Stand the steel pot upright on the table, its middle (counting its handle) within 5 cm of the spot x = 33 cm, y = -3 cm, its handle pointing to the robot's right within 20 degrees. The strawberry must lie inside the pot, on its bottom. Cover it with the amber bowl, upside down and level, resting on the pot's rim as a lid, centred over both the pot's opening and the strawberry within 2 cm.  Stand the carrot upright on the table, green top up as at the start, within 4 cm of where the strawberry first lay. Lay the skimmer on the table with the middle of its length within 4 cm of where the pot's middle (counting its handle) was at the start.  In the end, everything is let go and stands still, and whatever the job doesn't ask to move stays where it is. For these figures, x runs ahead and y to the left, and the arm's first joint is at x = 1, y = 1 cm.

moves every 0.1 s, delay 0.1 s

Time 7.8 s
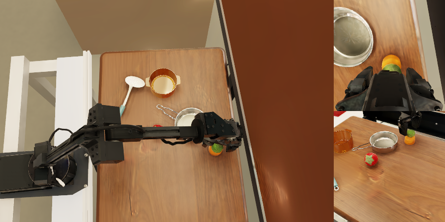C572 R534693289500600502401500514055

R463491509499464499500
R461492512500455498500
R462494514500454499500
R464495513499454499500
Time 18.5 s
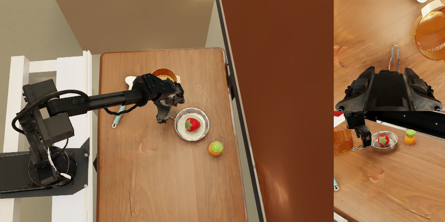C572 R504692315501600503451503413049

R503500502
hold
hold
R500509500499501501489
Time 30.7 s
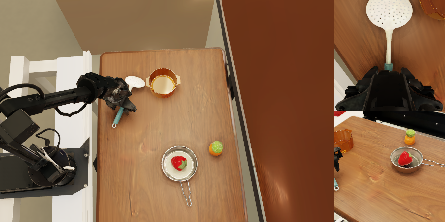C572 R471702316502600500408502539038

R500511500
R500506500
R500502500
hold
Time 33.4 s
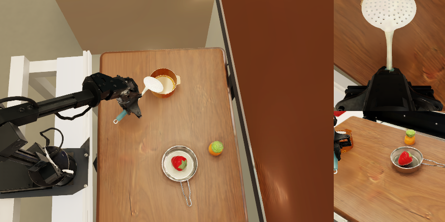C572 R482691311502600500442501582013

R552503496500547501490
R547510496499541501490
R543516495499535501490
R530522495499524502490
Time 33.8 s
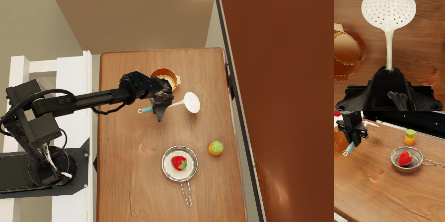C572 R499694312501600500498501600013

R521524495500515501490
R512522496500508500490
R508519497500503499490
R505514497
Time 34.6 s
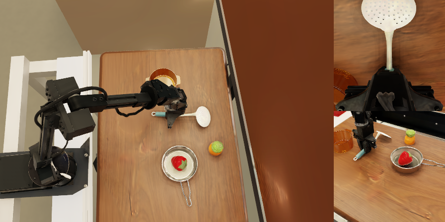C572 R504705311500600498509502600013

R503500497
R503500497
R503500497
R502500497
R501501498
R502500499
R501500499
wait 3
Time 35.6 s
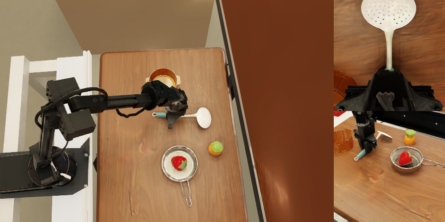C572 R504705310500600498510502599013

hold
R500500500500500500534
R499500501500500500534
R500500500500500500526
R500499501500500500507
hold
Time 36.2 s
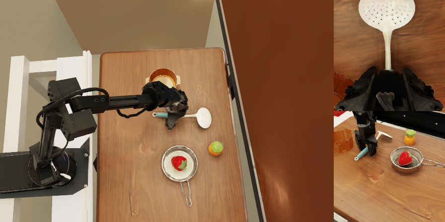C572 R504706310500600498511502599045

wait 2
R497488499
R494476498
R496475495
R500477494
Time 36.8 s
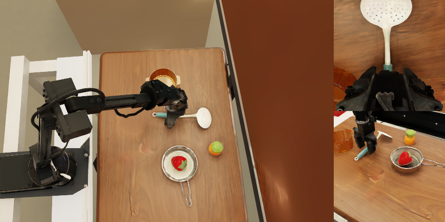C572 R504702310499600498511502599045

R509482487500503500500
R516483480500505500500
R532486468500510499500
R542491458500513500500
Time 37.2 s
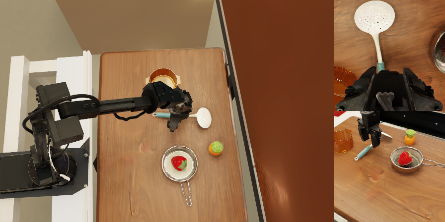C572 R509693303500600499520501598045

R549495455500516499500
R548502455499517501500
R545503464499514501500
R541504472499511501500
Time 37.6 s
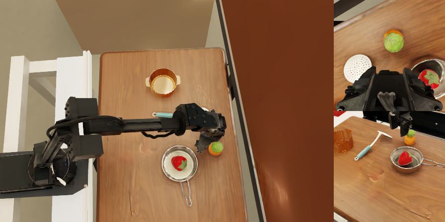C572 R529691288502600499538500592045

R531504483499507501500
R523504492499504501500
R511505497
R503504499
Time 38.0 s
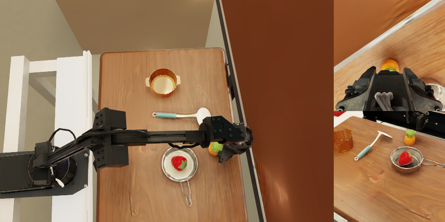C572 R539691285501600499544500590045

R499502499
hold
hold
hold
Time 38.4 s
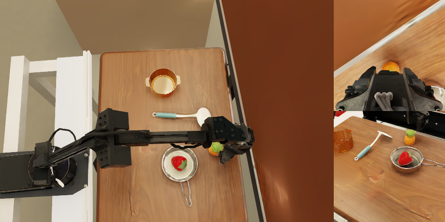C572 R539692284501600498544501590045

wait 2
R494505504
R488509508
R488511510501499501500
R491510511
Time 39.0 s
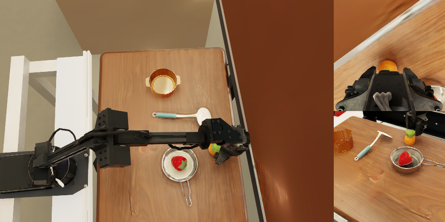C572 R535696284497600498546503589045

R494509509
R495509509
R497507508
R499506505
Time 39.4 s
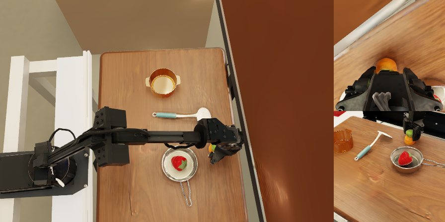C572 R534699285497600498546503589045

R500503504
R500501504
R500501504
R500501504
R500500504
R500500505
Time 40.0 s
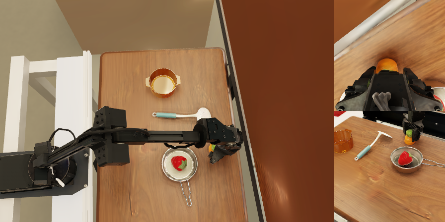C572 R534700285498600498546503589045

R499501503
R499501502
hold
hold
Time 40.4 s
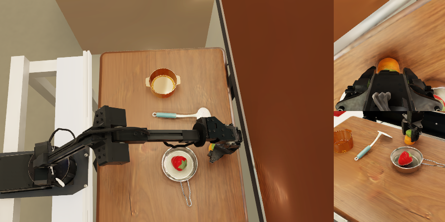C572 R534700286498600498545503589045

hold
R500500500500499500460
R500500500500499500460
R500500501500499500469
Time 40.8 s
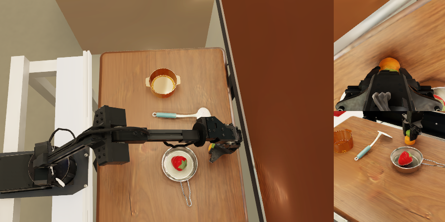C572 R534700286499600498545503589031

R500500500500500500470
R500500499500500500470
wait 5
R499490500
R498480500
R491476502500499500490
R485475505500497500490
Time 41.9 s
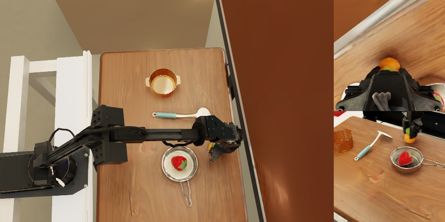C572 R533697286499600498545502589031

R467479510500494500490
R454483514500491500490
R446488517500488499490
R442494519500486499490
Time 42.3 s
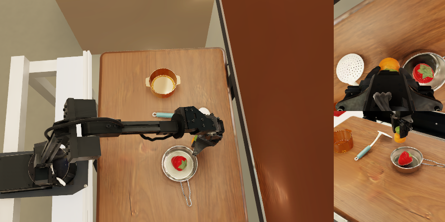C572 R519691290497600498539503592031

R447500517500488500490
R456504514500490499490
R469510510500493499490
R477514508500495500490
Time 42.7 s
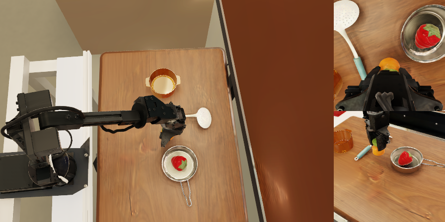C572 R498693296498600497524503597031

R487516505
R493516503
R497513501
R498510501
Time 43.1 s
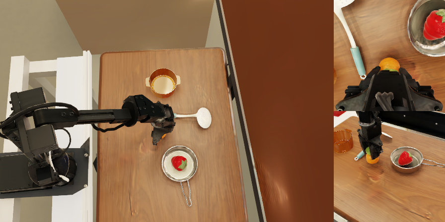C572 R495697297500600498521502598031

R499507501
R499503500
hold
hold
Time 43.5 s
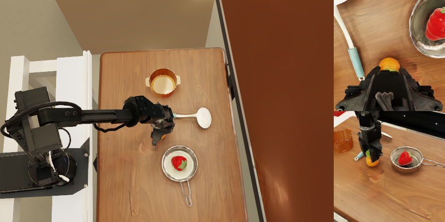C572 R495699297499600497521503598031

hold
R500501500500500500516
R499501500500500500516
R499501500500500500513
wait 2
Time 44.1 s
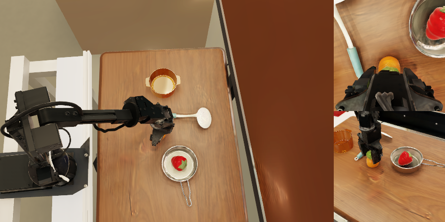C572 R495699297499600498521503598045

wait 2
R501488500
R500476500
R500476501
R503478502
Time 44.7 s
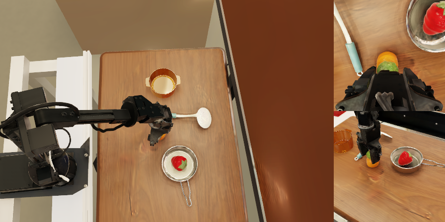C572 R494695297497600497521503598045

R502483508500497499500
R500486514500494499500
R497488535501479499500
R495488552500466499500
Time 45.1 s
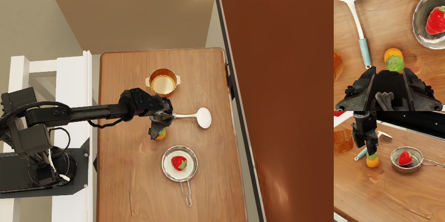C572 R494691301498600498514503599045

R493492560500458498500
R491497560499455499500
R491501556499457500500
R493504555499459500500
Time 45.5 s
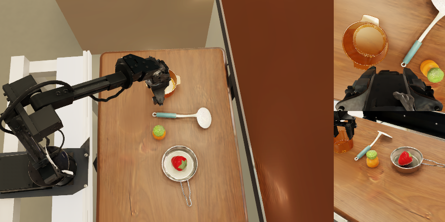C572 R494687327503600500451501587045

R493509542498471500500
R494512532499481500500
R497512518499488500500
R499511509499492500500
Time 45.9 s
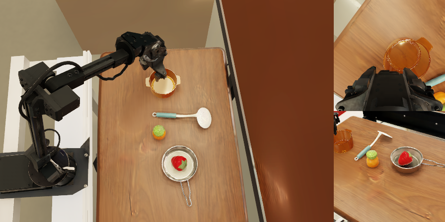C572 R493691339502600500428502569045

R500506503500496500500
R502500503
R502499501
R501498501
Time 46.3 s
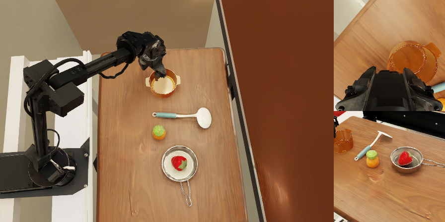C572 R492694341502600499424502565045

R501499502
R502498502
hold
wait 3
R499510499499500500485
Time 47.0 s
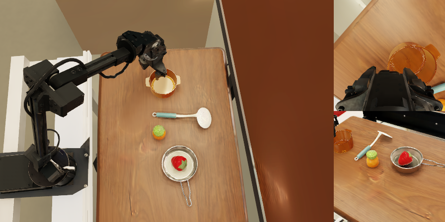C572 R493693341502600500424502565045

R497520498499500501485
R497520497499501502491
R496516497
R498508498
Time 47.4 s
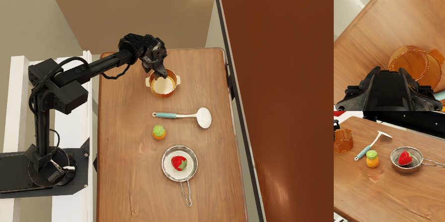C572 R493698342502600500424502565031

R498504498
R498502499
R498502499
R498502499
R499502498
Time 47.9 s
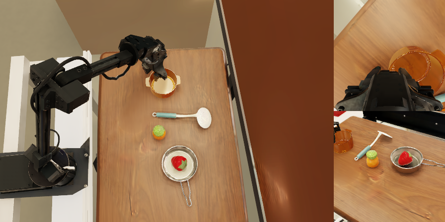C572 R493699341502600500424502565031

hold
hold
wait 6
R499500500500500500469
R500500500500500500469
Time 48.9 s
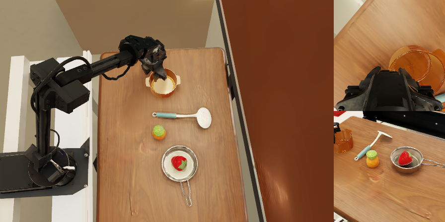C572 R493699341502600499424502565017

R500500500500500500484
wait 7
R499495500500497499496
R499491499500495500496
R497490498499486500496
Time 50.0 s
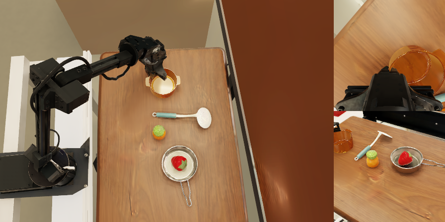C572 R493699341502600500423502563005

R496491497500479499496
R494493496500472499496
R493494495499467500496
R493495496499463499496
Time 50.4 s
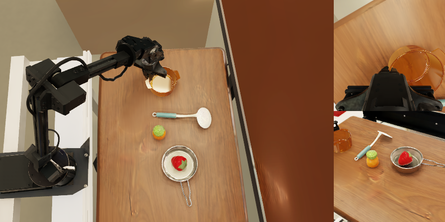C572 R490698340501600499404501527005

R494496496500461499496
R493496496500465499496
R495497496501469499496
R496499498501475499496
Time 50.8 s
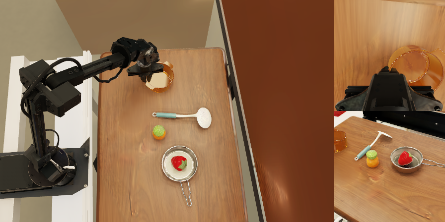C572 R488698339500600499403500474005

R497500499500482499496
R497501499500486499496
R497502499500489500496
R498503499500494500496
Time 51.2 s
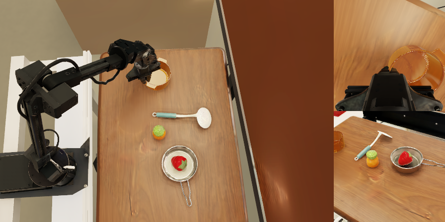C572 R487698339501600501411501454005

R499505500
R499503501
hold
hold
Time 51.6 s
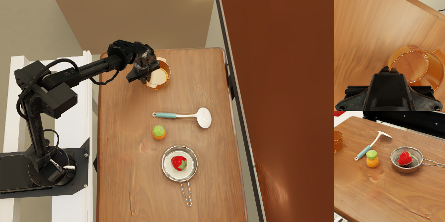C572 R487699340502600502412502453005

hold
hold
R499501499500499500540
R499500500500499500540
R500499501500500500529
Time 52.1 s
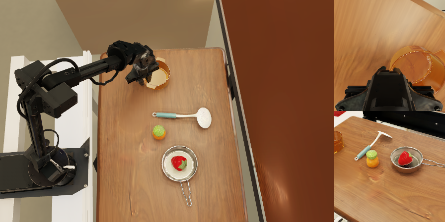C572 R486700339501600501412501452034

R502497501501501499510
R502498500
R502498501
R502498500
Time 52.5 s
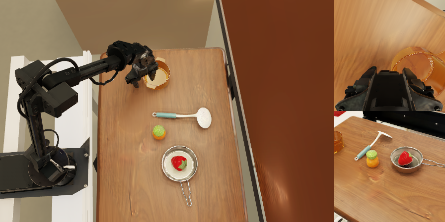C572 R486700339501600501412501452043

hold
R501485500
R501473500
R499469498504501516500
R500467499510502531500
R506475496518506536500
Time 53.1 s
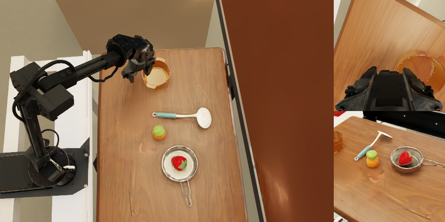C572 R482689341478597507415484449043

R511481492523510536500
R512490488523512529500
R512493488524513522500
R510497488525516517500
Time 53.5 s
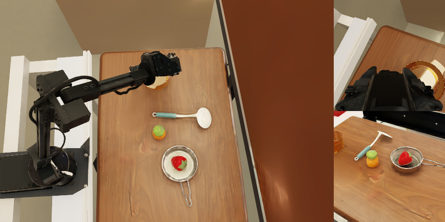C572 R486682340445571544419469450043

R509501487525519514500
R508505487527524508500
R509508488529529504500
R508511489526534498500
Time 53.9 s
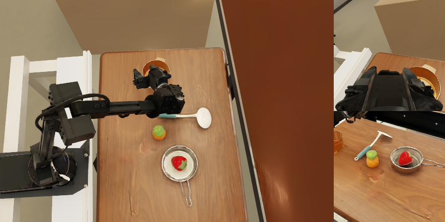C572 R488683337458536583410477464043

R508513491524539494500
R504515492517537492500
R502516494510534491500
R499515497504524493500
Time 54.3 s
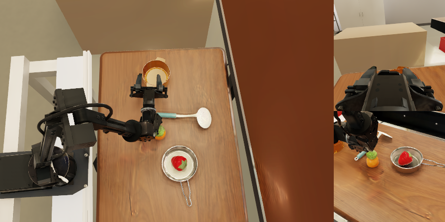C572 R493687332517510598402497517043

R496513499502516496500
R495506502502507498500
R494504502
R498500501
